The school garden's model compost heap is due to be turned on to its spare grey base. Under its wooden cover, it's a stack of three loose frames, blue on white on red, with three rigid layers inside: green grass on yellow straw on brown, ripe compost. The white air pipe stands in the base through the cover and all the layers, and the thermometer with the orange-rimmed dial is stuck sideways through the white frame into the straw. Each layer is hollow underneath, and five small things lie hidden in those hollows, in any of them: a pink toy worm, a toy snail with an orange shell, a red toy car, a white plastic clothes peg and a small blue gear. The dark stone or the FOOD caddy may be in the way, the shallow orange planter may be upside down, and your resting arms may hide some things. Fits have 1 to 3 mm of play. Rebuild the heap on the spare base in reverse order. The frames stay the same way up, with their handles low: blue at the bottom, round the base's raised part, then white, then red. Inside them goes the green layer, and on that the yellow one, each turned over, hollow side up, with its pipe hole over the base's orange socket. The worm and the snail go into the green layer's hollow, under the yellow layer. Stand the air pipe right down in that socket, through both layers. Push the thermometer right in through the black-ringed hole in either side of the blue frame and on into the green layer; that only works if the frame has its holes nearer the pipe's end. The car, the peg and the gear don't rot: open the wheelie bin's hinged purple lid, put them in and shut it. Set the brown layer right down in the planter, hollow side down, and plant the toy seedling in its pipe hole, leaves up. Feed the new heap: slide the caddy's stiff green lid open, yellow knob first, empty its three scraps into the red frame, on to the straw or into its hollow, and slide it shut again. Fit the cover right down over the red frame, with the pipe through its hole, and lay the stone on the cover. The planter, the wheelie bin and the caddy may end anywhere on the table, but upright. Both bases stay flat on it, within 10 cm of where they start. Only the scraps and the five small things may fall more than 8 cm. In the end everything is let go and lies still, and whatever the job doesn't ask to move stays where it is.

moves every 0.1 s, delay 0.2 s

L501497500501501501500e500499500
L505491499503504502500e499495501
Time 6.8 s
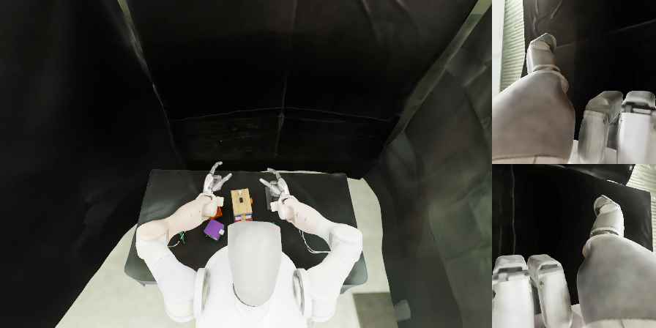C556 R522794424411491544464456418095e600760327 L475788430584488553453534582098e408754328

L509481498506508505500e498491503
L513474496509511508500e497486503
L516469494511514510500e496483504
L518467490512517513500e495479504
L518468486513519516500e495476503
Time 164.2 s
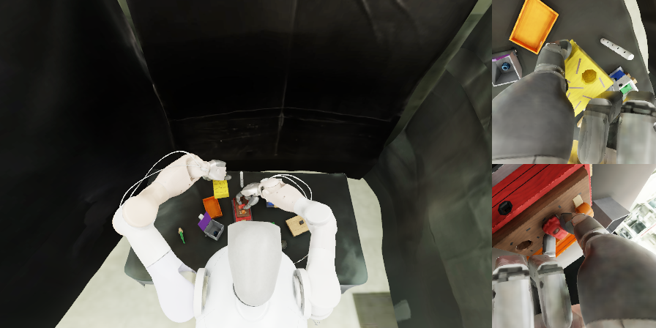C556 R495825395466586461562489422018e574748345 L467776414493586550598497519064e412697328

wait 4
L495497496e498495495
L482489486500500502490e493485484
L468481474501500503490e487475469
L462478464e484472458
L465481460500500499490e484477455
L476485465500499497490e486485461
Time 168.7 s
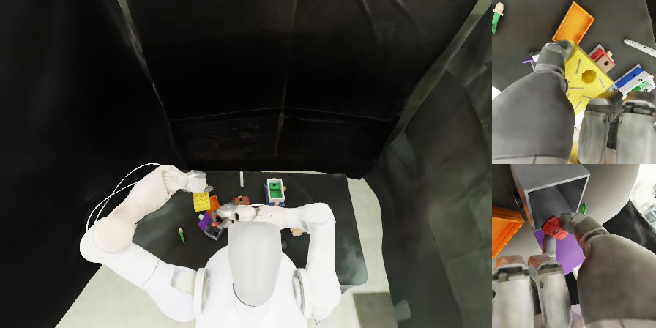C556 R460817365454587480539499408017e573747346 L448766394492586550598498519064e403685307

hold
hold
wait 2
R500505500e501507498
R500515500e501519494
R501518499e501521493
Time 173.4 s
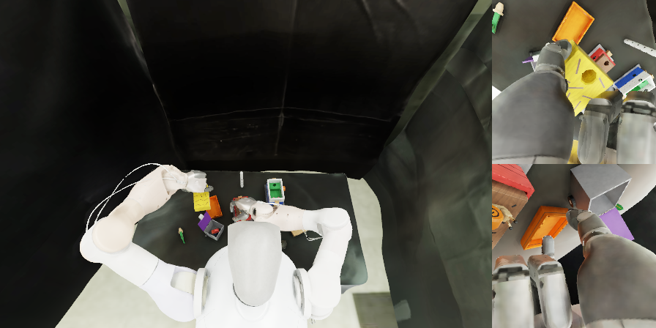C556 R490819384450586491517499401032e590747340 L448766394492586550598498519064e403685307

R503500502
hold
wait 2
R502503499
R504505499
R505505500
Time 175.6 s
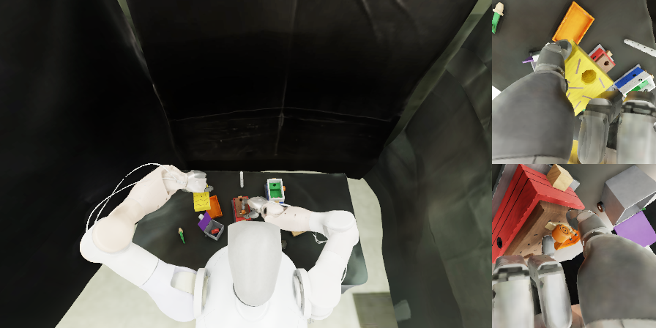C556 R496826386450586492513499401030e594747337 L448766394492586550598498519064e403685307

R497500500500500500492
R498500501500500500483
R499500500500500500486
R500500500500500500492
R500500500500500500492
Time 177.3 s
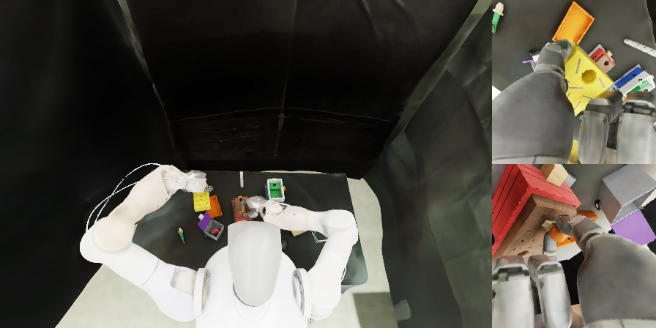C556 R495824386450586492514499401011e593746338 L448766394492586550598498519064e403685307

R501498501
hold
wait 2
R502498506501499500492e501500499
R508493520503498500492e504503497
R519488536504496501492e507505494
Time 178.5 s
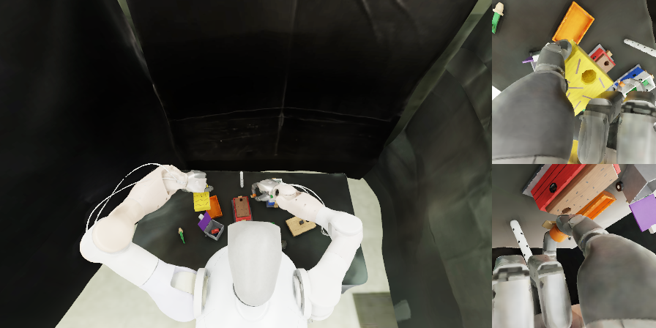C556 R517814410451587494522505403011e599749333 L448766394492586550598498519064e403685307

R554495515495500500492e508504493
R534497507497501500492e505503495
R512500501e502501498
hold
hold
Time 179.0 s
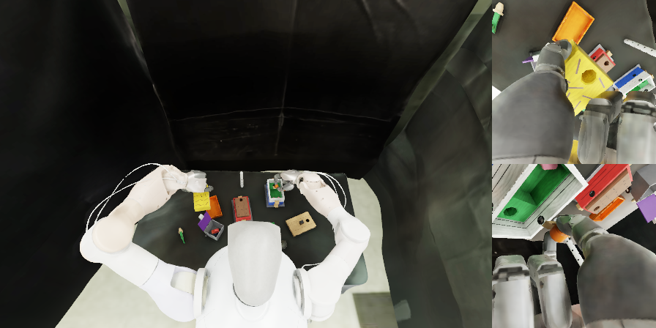C556 R540811417451587489521499402011e602751330 L448766394492586550598498519064e403685307

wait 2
R500511501e495506502
R500533501e487516503
R499538499e486518503
R498520498e492509501
R498503499
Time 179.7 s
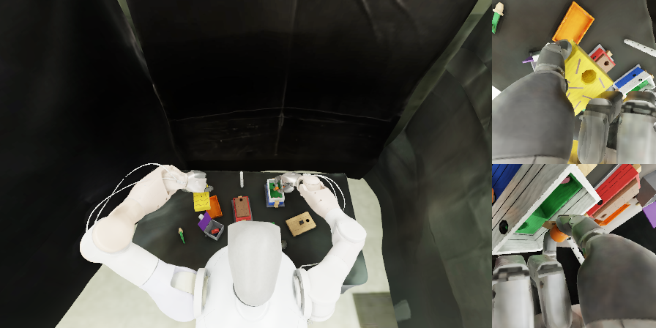C556 R541822417451587489521499402011e600754330 L448766394492586550598498519064e403685307

hold
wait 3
R500502500
R500504500
R500504500
R500504500
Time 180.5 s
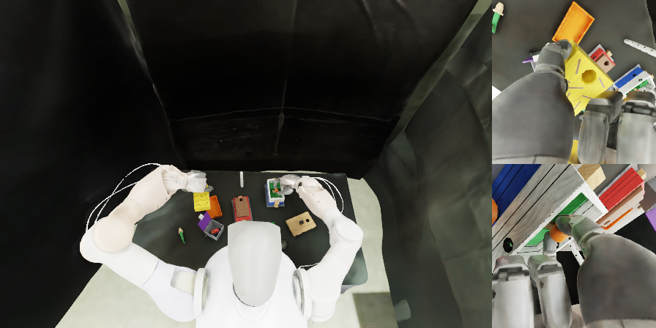C556 R540823417451586489521499402011e598756331 L448766394492586550598498519064e403685307

R500504500
R499502499
hold
hold
hold
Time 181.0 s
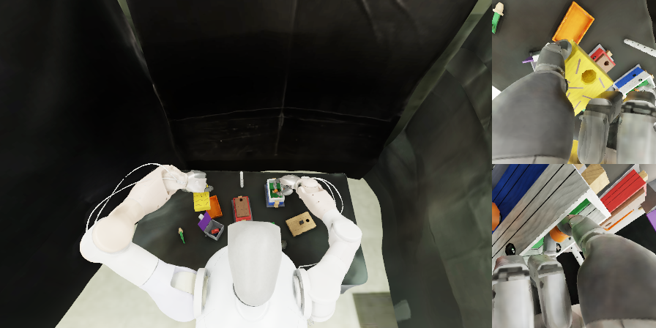C556 R540824417451586489521499402011e598757331 L448766394492586550598498519064e403685307

hold
R501501500500500500514
R501500500500500500507
R501499500500500500510
R502500500500500500506
R503500500500500500510
R503500500500500500509
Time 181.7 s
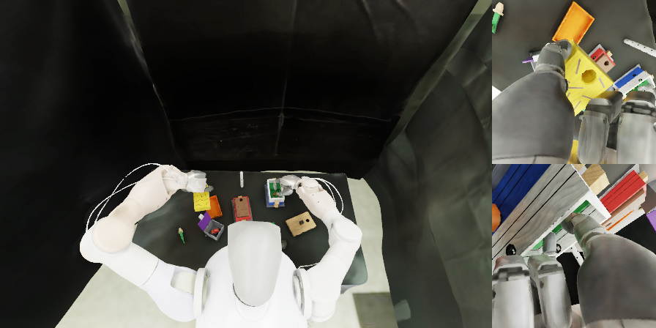C556 R541824417451586489521499402019e598757331 L448766394492586550598498519064e403685307

R502500500500500500505
hold
R500496500
R500492500
R501488501
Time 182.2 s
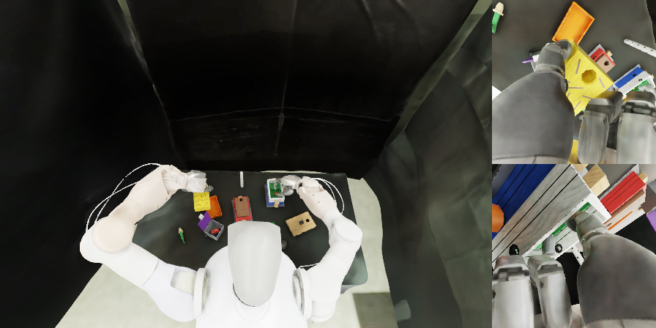C556 R541824417451586489521499402027e599756330 L448766394492586550598498519064e403685307

R501485501
R501481501
R501479500
R501487500
R501496501
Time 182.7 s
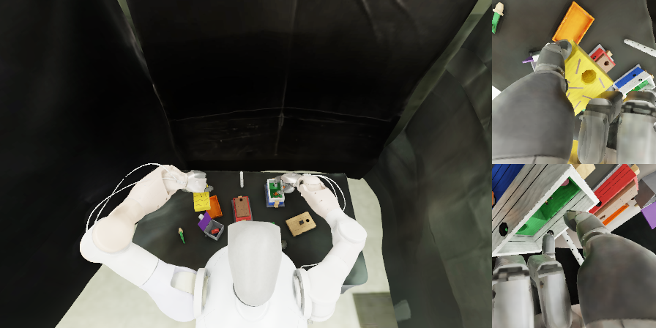C556 R541815417451587489521499402027e601754330 L448766394492586550598498519064e403685307

hold
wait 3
L502501501500501499490e499502501
L509503502499502497490e500504505
L517507502498502495490e500506510
L526510502498503494490e501509514
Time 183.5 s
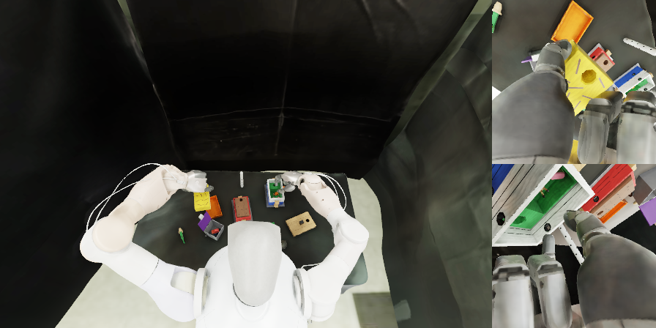C556 R542814417451587489521499402027e602753329 L449766394495586550598496518064e403686308

L534512503497504492490e501513519
L540513502496505489490e501518522
L545515500495505486490e501522524
L549515500494504484490e501526525
L551514499494504482490e502531525
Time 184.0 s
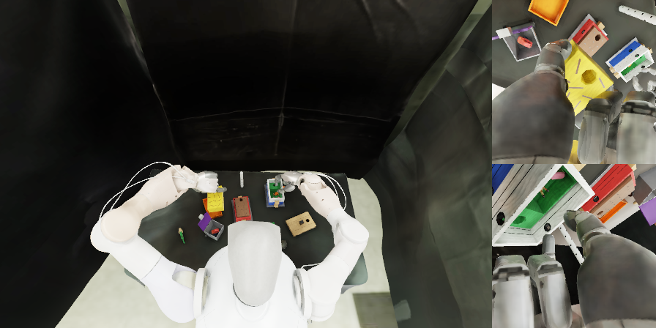C556 R542814417451587489521499402027e602753329 L469772394515589544597479511064e404694318

L552511498493503480490e501535523
L550509497492501479490e501539521
L547507498492499478490e501542518
L541503500491498477490e502543514
L535501502491496476490e502545510
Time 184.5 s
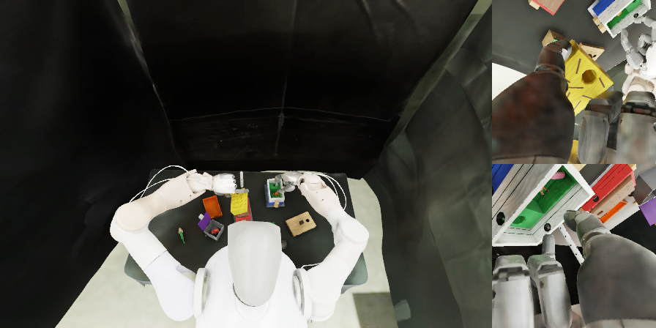C556 R542814417451587489521499402027e602753329 L497776393549582531583446513064e405713329

L528502503490494477490e501546505
L519501507490492477490e501546501
L511500510490491478490e501544497
L503503512490490480490e501541494
L496504513491489481490e501538491
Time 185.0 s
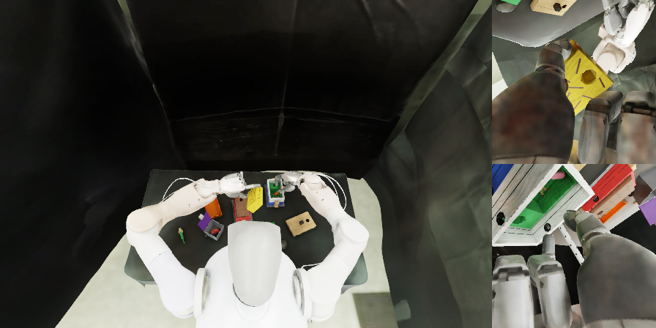C556 R542814417451587489521499402027e602753329 L510774396576559525551421534064e406736331

L491506514491489483490e501534489
L488507513492490486490e501530489
L487508511494491488490e501525489
L487507509495492490490e501519490
L490506506496494493490e500514492
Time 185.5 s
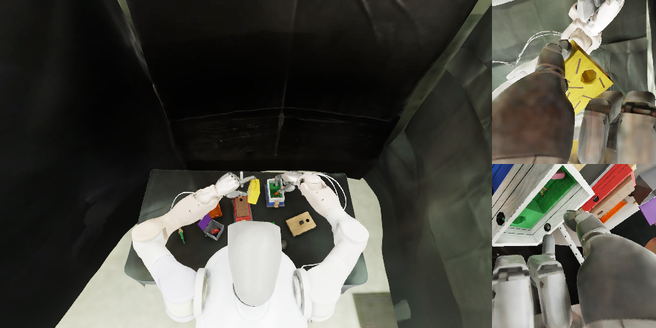C556 R542814417451587489521499402027e602753329 L505776404585540533518417553064e406753327

L494504504497496496490e500508496
L498502502e500503498
hold
hold
hold
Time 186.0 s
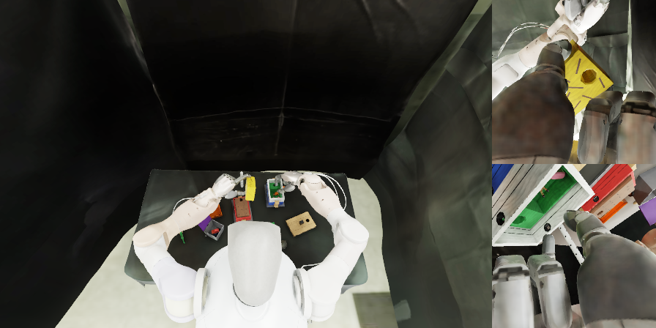C556 R542814417451587489521499402027e602753329 L502778406586536537509419558064e406758324

hold
R498500499501500501500e501501499
R492497497505499504500e504504495
R486493494510499506500e508507490
R481488491514499508500e511509486
R478480488517499511500e513509482
R477471484520499513500e515509479
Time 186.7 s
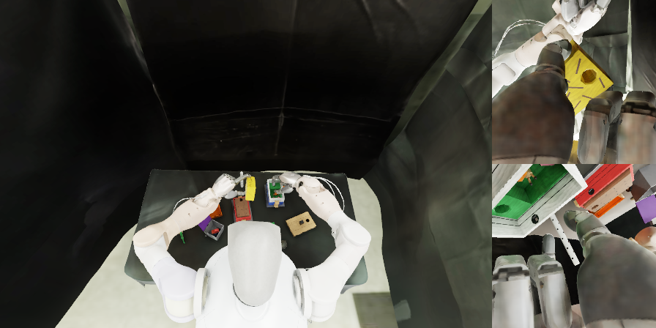C556 R535811415444583500522515404027e605755325 L502778406586536537509419558064e406758324

R479462480521500515500e516508478
R482456477520501516500e516506477
R485452474520501516500e515504478
R489452473518501515500e513502480
R494458476515501513500e511500483
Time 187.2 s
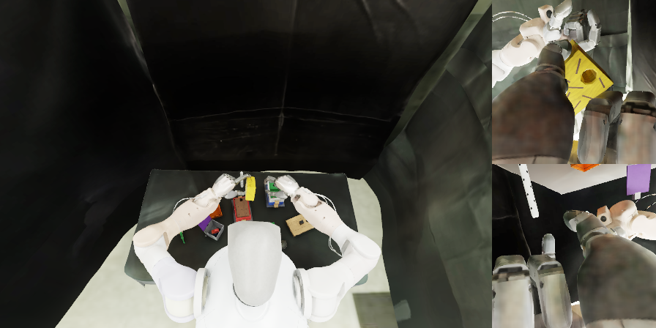C556 R523789405424558529512557419027e612759314 L502778406586536537509419558064e406758324

R496467480511500510500e508499488
R498481488506500505500e505499492
R500493496e502500497
hold
hold
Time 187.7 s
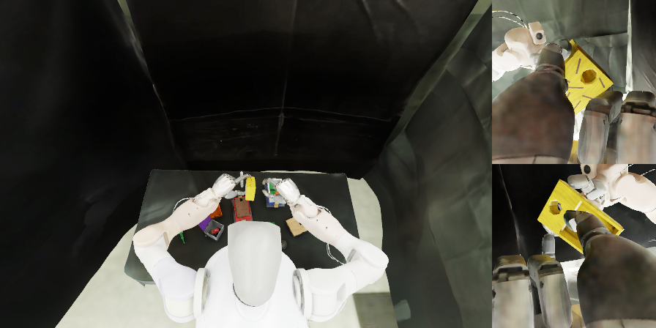C556 R520774396417541538502571430027e615760308 L502778406586536537509419558064e406758324

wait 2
R496500497503500503500e497508499
R487498490510501510500e488525495
R483499483515502515500e482536491
R489501484512502512500e485530490
R496501493504501505500e494513494
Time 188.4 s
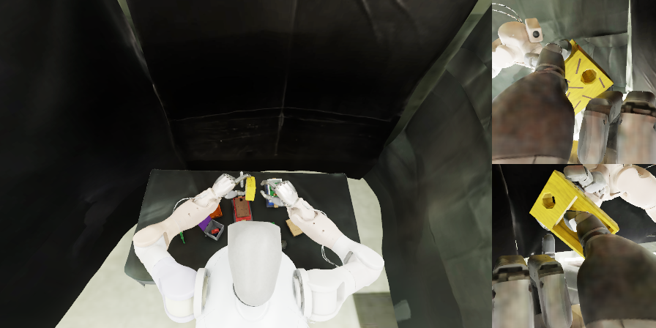C556 R516773393414524545492580441027e613765306 L502778406586536537509419558064e406758324

hold
hold
hold
hold
R499500500500500500540
R498500501500499500540
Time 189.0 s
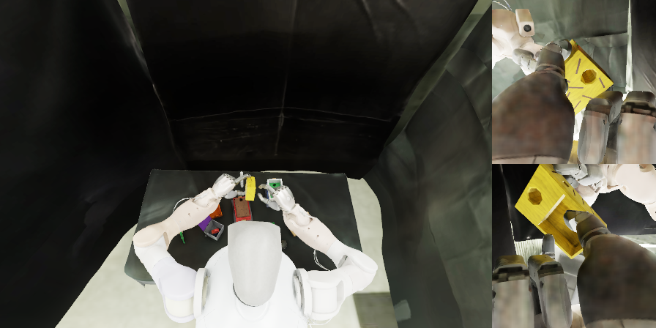C556 R515773391413519546488582444027e609771304 L502778406586536537509419558064e406758324

R498500501500499500540
R498500501500500501528e494510495
R498500501500500501514e492513494
R497502500
R498501501
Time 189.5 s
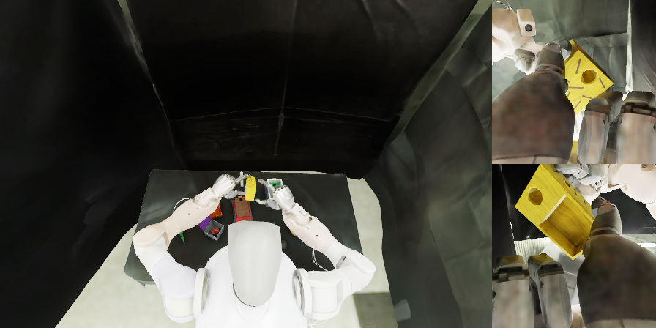C556 R514773392413518546487582444090e608773304 L502778406586536537509419558064e406758324

R498500501
R496500502
R494501502e490511498
R494501502e489513496
R495502501
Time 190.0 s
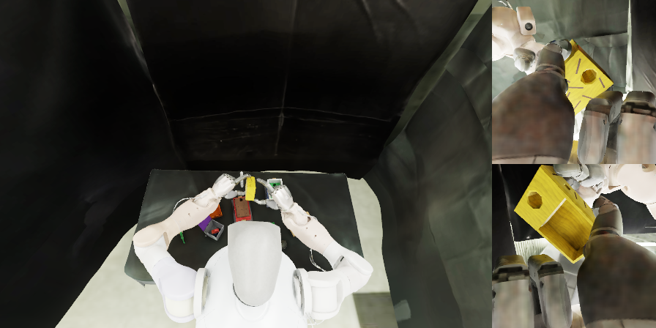C556 R512773393413518546488582444091e606776304 L502778406586536537509419558064e406758324

R496501502
R496500502
R496500502
R496501502e492507498
R496500501e492508497
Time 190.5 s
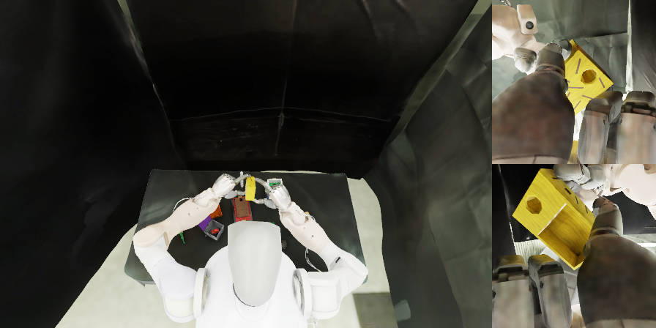C556 R510774394413518546487582444091e602779304 L502778406586536537509419558064e406758324

R497501500
R497501501
R497501502
R496500502
R496500501
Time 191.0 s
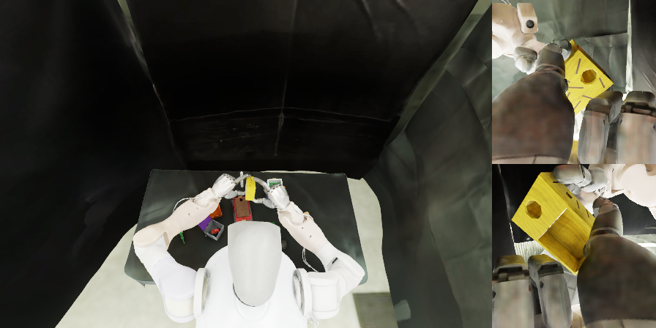C556 R508774395413518546487582444091e600782304 L502778406586536537509419558064e406758324

R496500501
R497500502e493506499
R499500501500499500460e494506498
R499501500500499500460
R500500500500500500460
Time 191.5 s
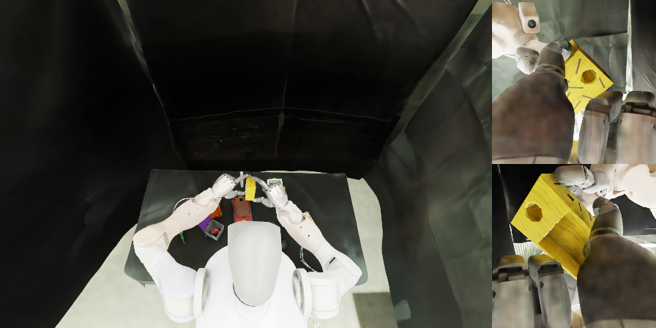C556 R507774396413518545488582444068e598783304 L502778406586536537509419558064e406758324

R500500500500500500460
R500500500500500500460
R500500500500500500460
hold
hold
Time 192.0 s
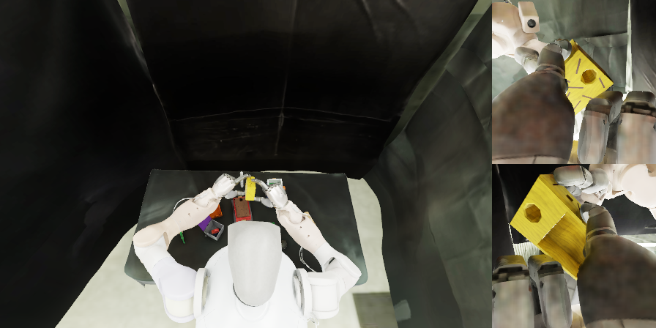C556 R507774396412518545488582444066e598783304 L502778406586536537509419558064e406758324

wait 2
L500499500500500500514
L500499500500500500506
L500498501500500500512
L500497501500500500509
L500497501500500500512e501506497
L500498502500500501510e502508496
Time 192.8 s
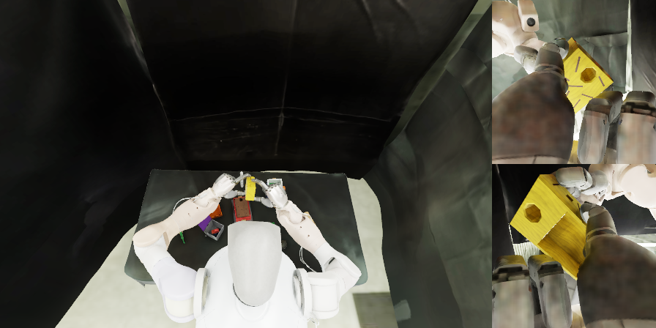C556 R507774396412518545488582444066e598783304 L502777406586536537509419558072e406758324

L497498500500500500505
L495498498
L494498497
L494498497
L494498498
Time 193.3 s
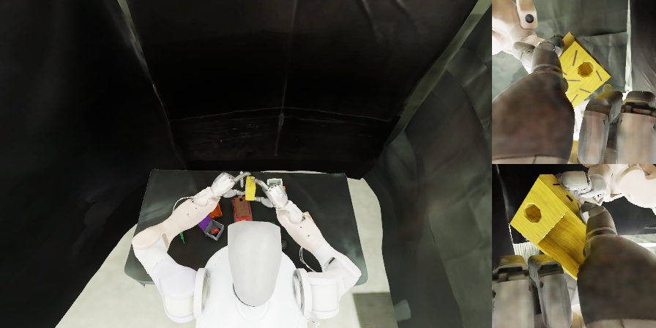C556 R507774396412518545488582444066e598783304 L501775406586536537509419558081e405759323

L495498498
L497499498
L498500498e499505495
L497499498e499506495
L497500498
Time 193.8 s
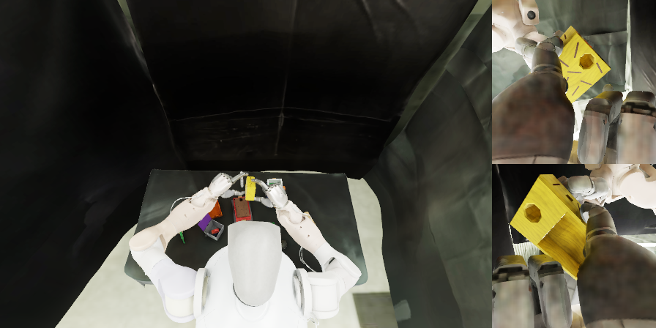C556 R507774396412518545488582444066e598783304 L498774405586536537509419558081e403759321

L496499498
L496499498
L496499498
L497499498
L497499498
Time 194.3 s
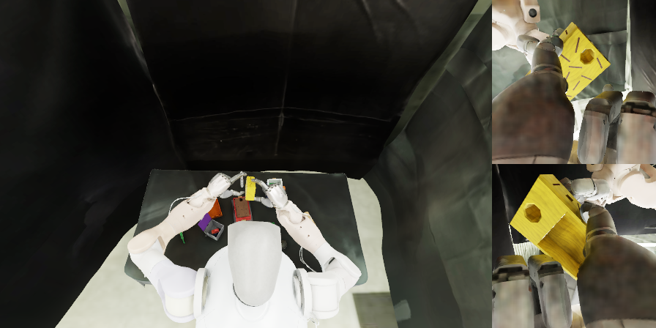C556 R507774396412518545488582444066e598783304 L497773405586536537509419558081e402759319

L496499498
L496499498
L497499498
L498500499
Le501504497
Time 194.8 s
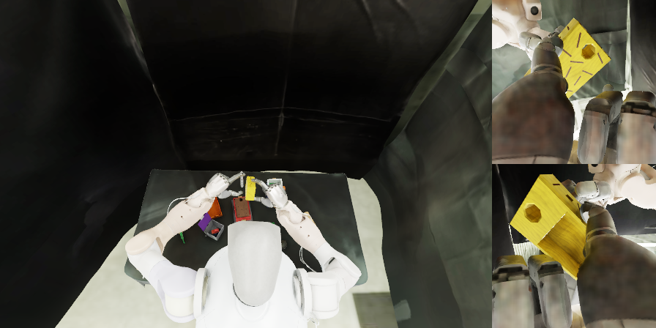C556 R507774396412518545488582444066e598783304 L495772404586536537509419558081e401759318

Le501505498
hold
hold
hold
hold
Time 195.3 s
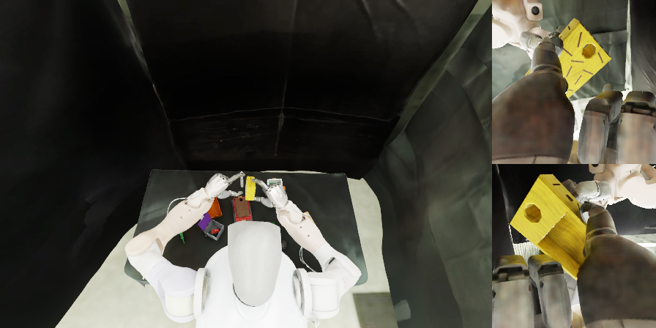C556 R507774396412518545488582444066e598783304 L495773404586536537509419558081e401760317

hold
hold
hold
R504504500501500497490e506495502
R517516501503500489490e521480505
R538527505505501480490e537462506
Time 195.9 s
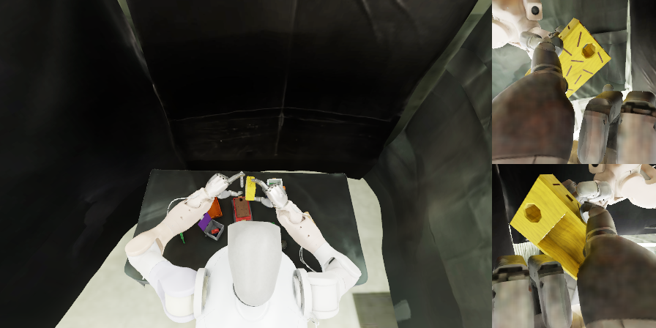C556 R507775395413519545489582444066e601779304 L495773404586536537509419558081e401760317

R561532509505504475490e544450501
R577530509504507475490e542447493
R577522507503508480490e533453488
R552511504502506488490e519470490
R522502502501502495490e507488496
